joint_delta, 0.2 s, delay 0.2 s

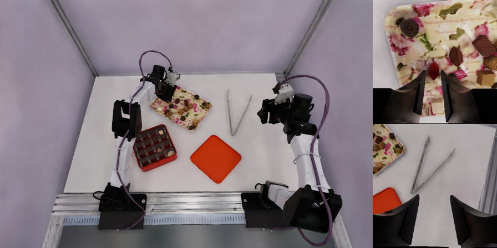R joints -13 63 52 -23 -23 -14, 331 -314 219, 83 23 -51, 26 -97 0, 61. L joints -15 143 121 -37 14 21, 552 130 29, 42 -36 -83, -64 -77 1, 31. Camera -158 17 966, 50 1 -87, -1 -100 -2

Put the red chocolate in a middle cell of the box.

R500500500500500500499 L500500492515501491499
